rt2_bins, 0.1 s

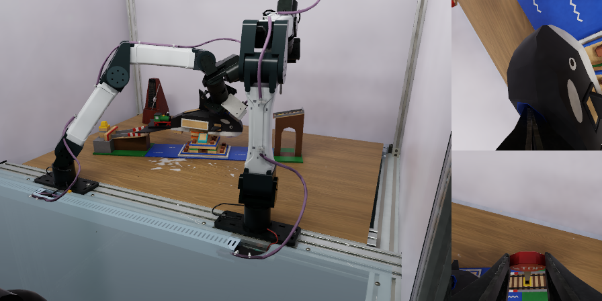R 463 -212 334, 83 25 -49, 30 -95 2, 31. L 410 -37 155, 66 9 -75, -73 33 -60, 0. Camera -722 -550 503, 85 38 -37, 41 -91 0

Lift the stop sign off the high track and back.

0 128 128 128 128 128 128 202 128 128 128 128 128 128 255
